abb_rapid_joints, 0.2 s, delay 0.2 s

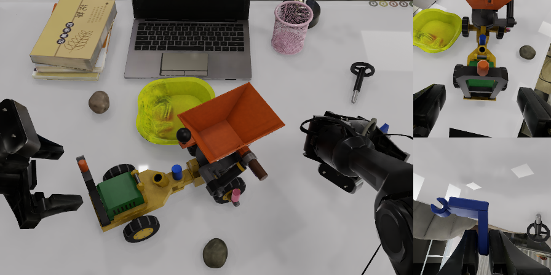R joints 10 115 -71 -71 48 -74, 450 -365 73, 44 -67 -60, 73 65 -20, 9. L joints 3 85 -62 -46 66 83, 303 168 193, 30 -64 -71, -90 -43 1, 75. Camera 6 -37 726, 56 -1 -83, -1 -100 0
T_ROB_R: MoveAbsJ [9.6,115.0,-71.4,-71.4,48.2,-73.5], vmax, fine, tool0;
T_ROB_R: g_MoveTo 8.9;
T_ROB_L: MoveAbsJ [2.9,85.3,-61.8,-46.3,65.9,82.9], vmax, fine, tool0;
T_ROB_L: g_MoveTo 75.2;

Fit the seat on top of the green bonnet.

T_ROB_R: MoveAbsJ [10.2,113.1,-72.8,-68.7,48.3,-76.9], vmax, fine, tool0;
T_ROB_R: g_MoveTo 0.0;
T_ROB_L: MoveAbsJ [4.6,84.1,-60.4,-46.3,66.3,84.1], vmax, fine, tool0;
